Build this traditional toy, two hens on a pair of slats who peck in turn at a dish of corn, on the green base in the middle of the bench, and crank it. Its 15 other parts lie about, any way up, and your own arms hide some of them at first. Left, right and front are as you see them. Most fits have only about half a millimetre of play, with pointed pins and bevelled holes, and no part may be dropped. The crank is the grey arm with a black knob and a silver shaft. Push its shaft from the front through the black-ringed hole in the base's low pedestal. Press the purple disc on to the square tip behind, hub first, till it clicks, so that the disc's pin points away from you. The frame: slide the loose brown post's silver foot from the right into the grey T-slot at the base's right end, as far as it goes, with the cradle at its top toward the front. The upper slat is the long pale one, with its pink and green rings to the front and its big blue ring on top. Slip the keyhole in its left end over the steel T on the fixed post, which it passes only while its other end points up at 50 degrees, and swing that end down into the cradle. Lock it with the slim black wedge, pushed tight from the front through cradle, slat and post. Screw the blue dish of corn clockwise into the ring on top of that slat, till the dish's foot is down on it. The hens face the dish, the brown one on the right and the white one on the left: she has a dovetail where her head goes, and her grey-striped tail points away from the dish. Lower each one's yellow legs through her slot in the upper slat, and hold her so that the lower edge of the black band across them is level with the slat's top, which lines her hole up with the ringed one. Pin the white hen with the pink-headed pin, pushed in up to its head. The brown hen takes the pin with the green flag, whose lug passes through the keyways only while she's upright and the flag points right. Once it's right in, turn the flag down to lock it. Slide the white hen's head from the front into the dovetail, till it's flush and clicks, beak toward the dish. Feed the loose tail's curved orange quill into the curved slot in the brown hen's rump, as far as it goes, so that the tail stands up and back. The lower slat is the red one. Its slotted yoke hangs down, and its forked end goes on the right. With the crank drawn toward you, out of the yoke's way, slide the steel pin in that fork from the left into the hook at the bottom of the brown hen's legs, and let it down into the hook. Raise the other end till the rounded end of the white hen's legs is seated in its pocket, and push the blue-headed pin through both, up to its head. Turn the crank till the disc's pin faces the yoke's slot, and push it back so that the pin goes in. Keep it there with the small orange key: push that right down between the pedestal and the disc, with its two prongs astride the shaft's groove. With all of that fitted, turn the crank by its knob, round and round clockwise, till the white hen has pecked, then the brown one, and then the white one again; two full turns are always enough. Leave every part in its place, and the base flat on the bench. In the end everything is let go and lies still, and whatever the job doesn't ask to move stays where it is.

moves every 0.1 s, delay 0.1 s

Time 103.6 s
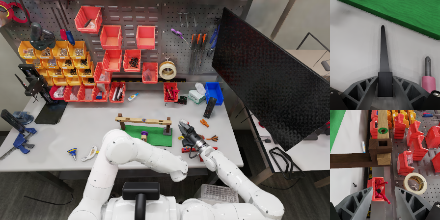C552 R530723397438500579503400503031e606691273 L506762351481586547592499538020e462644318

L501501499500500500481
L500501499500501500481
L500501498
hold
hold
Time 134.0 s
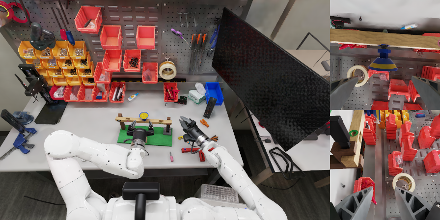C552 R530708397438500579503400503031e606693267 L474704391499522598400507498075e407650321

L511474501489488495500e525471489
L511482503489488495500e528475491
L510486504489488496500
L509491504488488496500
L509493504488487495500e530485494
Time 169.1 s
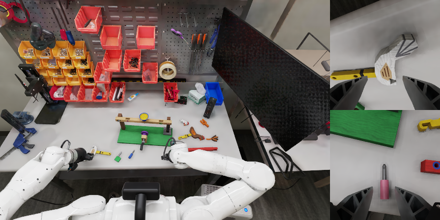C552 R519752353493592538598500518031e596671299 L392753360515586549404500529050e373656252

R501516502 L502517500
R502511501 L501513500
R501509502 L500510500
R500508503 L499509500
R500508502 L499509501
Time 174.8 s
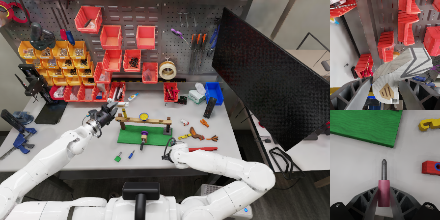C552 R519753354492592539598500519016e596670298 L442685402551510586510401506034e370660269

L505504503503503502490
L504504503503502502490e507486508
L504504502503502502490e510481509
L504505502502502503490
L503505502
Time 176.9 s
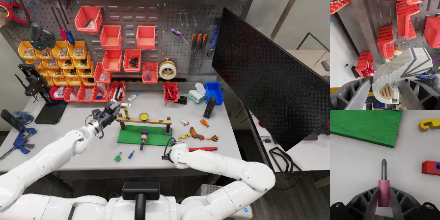C552 R519753354492592539598500519016e596670298 L445689403556506583513401498034e374652275

L498509501
L499509501
L499507501e508490507
L499504501e509489505
L499504500
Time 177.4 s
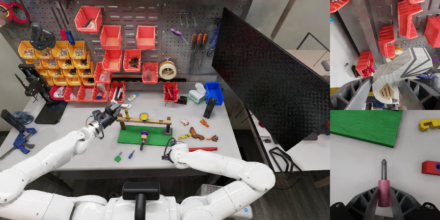C552 R519753354492592539598500519016e596670298 L445691404556506583513401498034e378647278

L498504500
L498504500
L498504500
L499503500
L499503500
L499503500
L499503500
L499503500
L499503500
hold
L502496499
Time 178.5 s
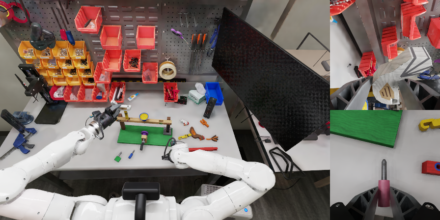C552 R519753354492592539598500519016e596670298 L444693404555507583514401500034e379646279

L502496499
L502503499
L502511499501499500490
L501520500e506497515
L501521500e509494518
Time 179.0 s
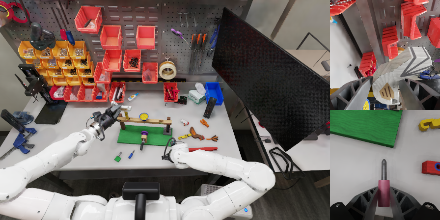C552 R519753354492592539598500519016e596670298 L445695404555506583514401498034e379647280

L499518500
L498515501
L499512501e509495513
L499511501e511492514
L498511501
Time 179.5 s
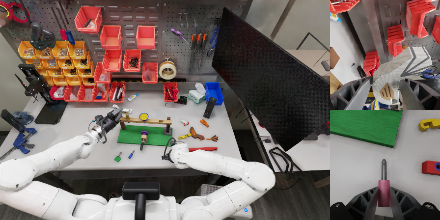C552 R519753354492592539598500519016e596670298 L445702404555506583513401498034e382645287

L498511501
L498506501e509494509
L499504500e512492511
L498507501
L498509501
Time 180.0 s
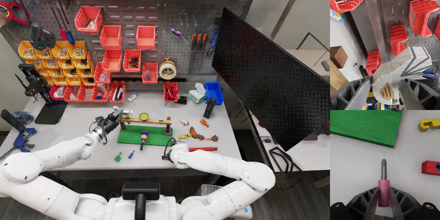C552 R519753354492592539598500519016e596670298 L445706404555506583514401498034e386642291

L499504501
Le505497504
Le505496504
hold
L498501500
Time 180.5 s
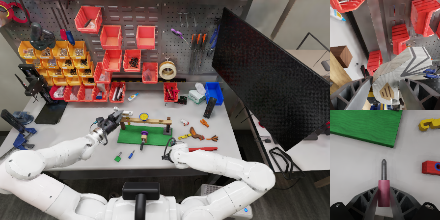C552 R519753354492592539598500519016e596670299 L445707404555506583514401498034e387642293

hold
hold
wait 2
R486495505500501504490
R473489510500503508490
R468486513501503509490
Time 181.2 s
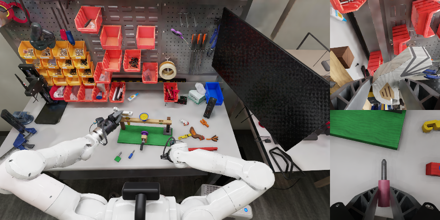C552 R515752355489592539598504518016e595669300 L445707404555506583514401499034e387642293

R468487513501503510490
R467488512501503510490
R481493507500502506490
R481492507500502506490e495507511
R473489510500504508490e493509514
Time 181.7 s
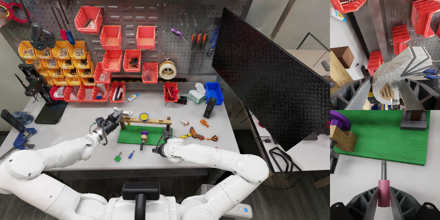C552 R501746361478588541597518513016e590667306 L445707404555507583514401499034e387642293

R467487511501504510490
R479493507500502506490
R480493507500502506490
R473490510500503509490
R467487511501503510490e490512516
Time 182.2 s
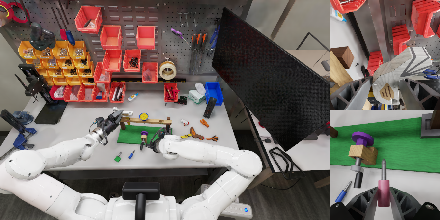C552 R489741366468584543594532508016e587669312 L445707404555506583514401499034e387642293

R480492507501502506490e494515512
R479492508501502506490
R473489513501503508490
R467486513501503510490
R480492507500502506490e493516511
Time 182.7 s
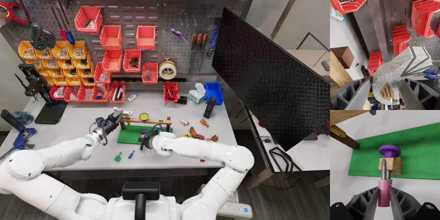C552 R475736371458578546589545504016e582673318 L445707404555506583514401499034e387642293

R480493507500502506490e492521512
R472489512501503509490
R467486513502504510490
R480491509501502506490
R480492509501502506490e490519510
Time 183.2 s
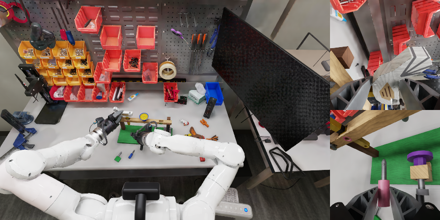C552 R462731375451572549582557499016e576678324 L445707404555506583514401499034e387642293

R476490511501503508490e487523512
R474490509501502508490
R480490510501502506490
R488494507501502504490
R491496507501501503490e494515504
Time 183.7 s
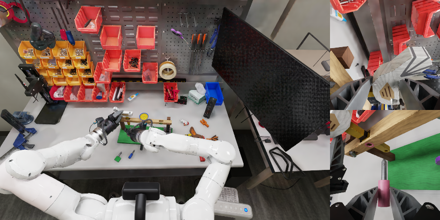C552 R452727379445566551575566497016e570684329 L445707404555506583514401499034e387642293

R492496509501501503490e494517504
R492496509
R495497508501501502490
R495497507
R495497507501501502490
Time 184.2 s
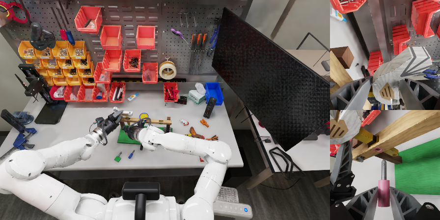C552 R448725382443563552572569496016e568688330 L445707404555506583514401499034e387642293

R495496507e495510502
R496497507501501502490e495511502
R497498504
R499499503
R500499503
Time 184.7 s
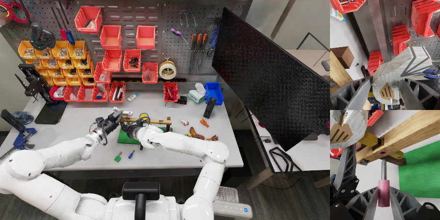C552 R446724384442562553570571495016e566691331 L445707404555506583514401499034e387642293

R500499502
R501499502
R501499502
hold
hold
hold
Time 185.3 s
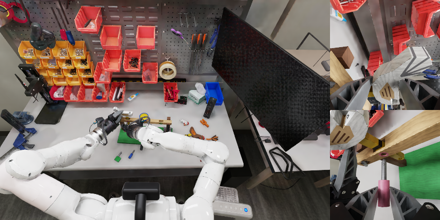C552 R446724385442561554570571496016e566691331 L445707404555506583514401499034e388642293

R500500502500499501490 L500500500501499500490
R501500504499498503490 L499501500501498500490
R502500506 L500501499
R502501506 Le509494505
R500501503 Le511493507
R499501503e499508500 L500502500
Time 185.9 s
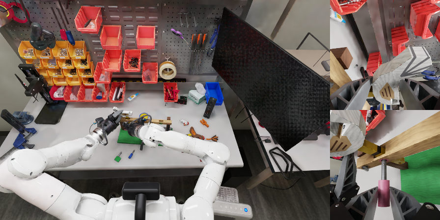C552 R447724387439559553569573497016e567693331 L445707404554505584513401498034e389641294

R499501503e498508500 L499502500
R500500505
R500500506
R500501507 Le511494507
R500500507 Le511494507
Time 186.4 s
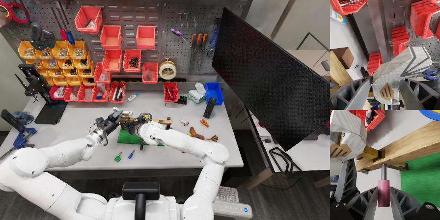C552 R447724389439560552569573497016e566694331 L445707404553506584514401498034e390640295

R500500507
R500500504
hold
hold
hold
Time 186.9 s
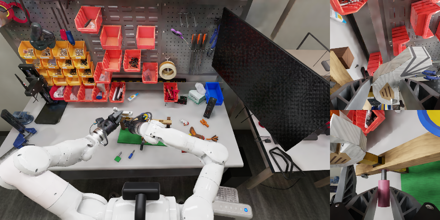C552 R447724391439560552568573496016e566694331 L445707404553506584514401498034e392639296

hold
hold
R500501501
R500501502
R500500503500500503490
R500500504500500506490
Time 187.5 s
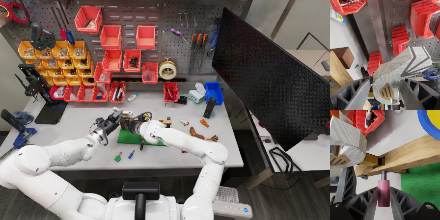C552 R447724392439560552568573496016e566694331 L445707404553506584514401498034e393638296

R501501504500500499490
R502501504500500491490 Le507497504
R501500504500500495490 Le508496505
R500500505500500503490
R500500504500500507490e506515496
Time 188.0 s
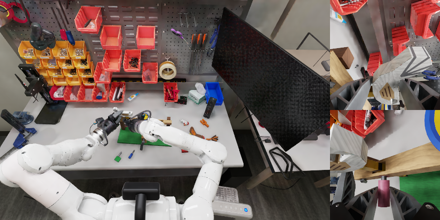C552 R447724394440561552570571497016e564693332 L445707404553506584514401498034e394638297

R501500504500500507490e506516495
R501500503499500499490
R501501503499500490490
R501500502500501492490
R500500502
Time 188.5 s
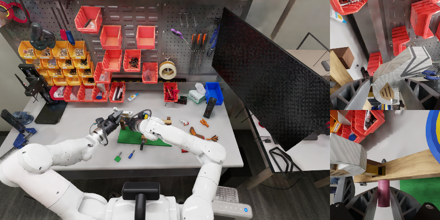C552 R447724395441562552571570497016e564695332 L445707404553506584514401498034e394638297

R500500502
R501500502
R501500502
R501500502
R500500502
R500500502
R501500502
R501500502
R501500502
R501500502
R501500502
R501500502500500501514
R501500502500500501509
R501500502500501500506
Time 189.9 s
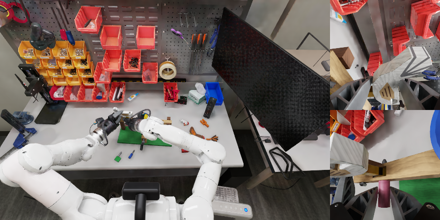C552 R447724395441562552571570497021e563694332 L445707404553506584514401498034e394638297

hold
hold
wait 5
L498501501499500495490
L495501501499500490490
L494502501499500488490
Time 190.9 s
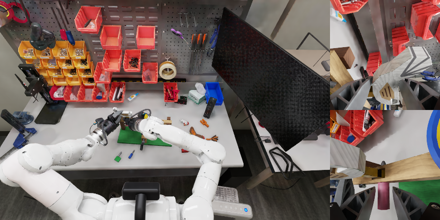C552 R447724396442562552572570496024e563694332 L444707404554504584509400499034e393639298

L494503501499500487490
L496502501499500491490
L496502501500500492490
L495502501500500489490
L496503500500500491490
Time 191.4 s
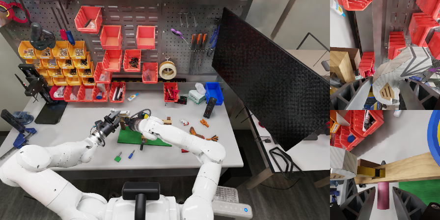C552 R447724396442562552572570496024e563694332 L441709404553495584490400500034e388645300

L499501500500500497490
Le503498503
Le504497502
hold
hold
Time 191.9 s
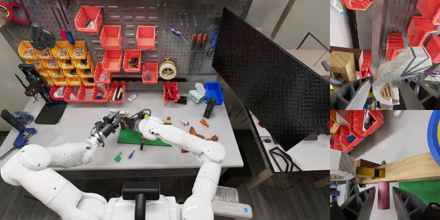C552 R447724396442562552572570496024e563694332 L441709404553493584486401500034e387648301

hold
L500500500500500500514
L500500500500500500514
L500500500500500500512
hold
hold
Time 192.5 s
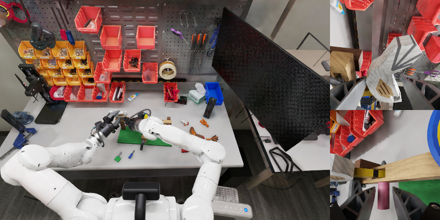C552 R447724396442562552572570496024e563694332 L441709404553492585485401500047e387648301

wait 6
R507492493 L496501494
R515484486 L492501488
R521477483500498500516 L490501484
R523477482500496498516 L490501484
R519482485501497498510e514501492 L492501488
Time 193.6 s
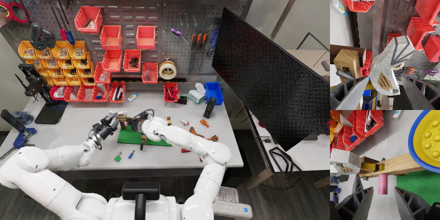C552 R453718390442563552573569498034e568692330 L438709400553493584486401500047e386647299

R519482485502495497500e513503492 L496501494e504496502
R523482483502493496500 L499500498e506496505
R527478484502493496500
R517485489502496497500
R518486490502495497500e509500493
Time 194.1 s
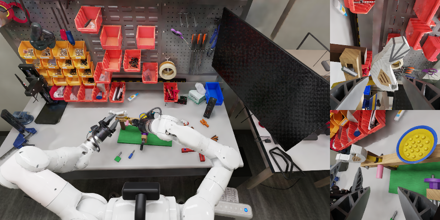C552 R464709383442565548577563508040e576690325 L436709398553492584486401500047e387646298

R524486485502492495500e512500490
R530481486502492495500
R519488490501495497500
R522491495502495496500
R530495494503491493500
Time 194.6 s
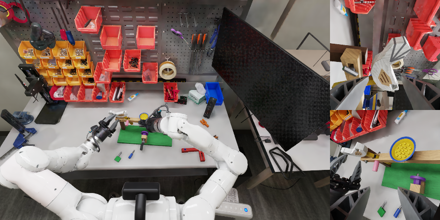C552 R475703377442568545581556519040e582688320 L436710397553492584485401500047e387646298

R535492497504491493500
R534498501503491494500
R534503505503491493500
R534506507503491494500 Le504498503
R533509509502491494500e513493483 Le504498504
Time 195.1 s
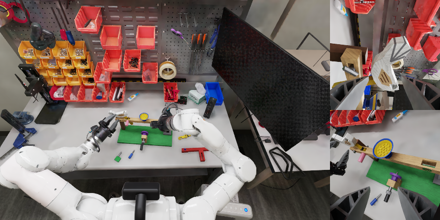C552 R492702378445573540583542538040e589686313 L436710397553492584485401500047e387646298

R533511512502492494500e512491484
R536512515504495493500
R522507508502496496500
R514504503500497497500e503441471
R523507507501494495500e495437471
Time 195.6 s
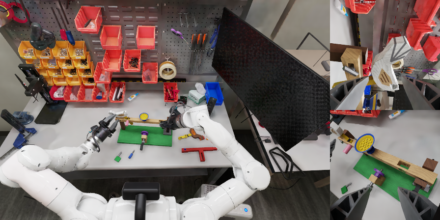C552 R503707381446576536580534550040e594675303 L436710397553493584486401500047e388645299

R537510514503493492500
R545514515504492490500e490459481
R535510511502495493500e493475488
R532510510502495494500
R531511511503492493500
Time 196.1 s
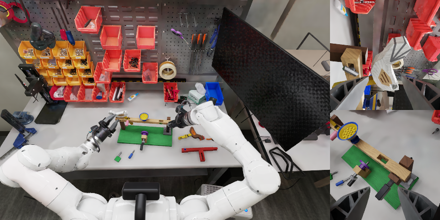C552 R516711386450580534576522561040e592656295 L436710397553493584485401500047e388645299

R534513512503492493500
R521508508502495496500e496493500
R521508509502495497500e493488500
R529511511502493494500
R536514515503493492500
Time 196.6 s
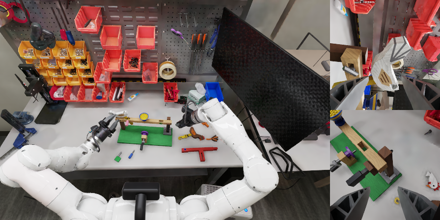C552 R529716391454583531569511572040e590655296 L436710397553493584485401500047e388645299

R522509509502495495500
R518513511501496497500
R519519517501495496500e490497514
R524525520501495495500e489499518
R517516513501497496500
